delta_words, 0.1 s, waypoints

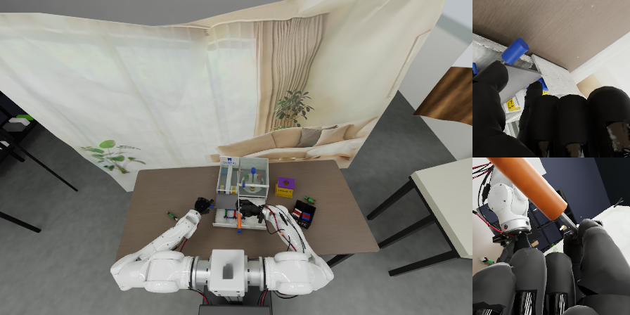R -18 1018 475, -56 -83 -10, 82 -53 -19, 3, tips -13 -149 190, 3 -150 173, -18 -126 102, 0 -129 94, 5 -127 81. L -216 1209 565, 27 94 21, 14 -25 96, 33, tips -25 139 192, -12 172 189, -16 121 101, -5 122 92, 9 124 83. Camera 1317, -2 78 62, 100 3 0

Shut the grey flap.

R right 1 away 1 tipaway 0 close 3t500500500i500500500m500500500 L right 5 down 35 away 20 tipnear 4 ccw 3 tipright 1 open 3t501501500i501499500r500500500
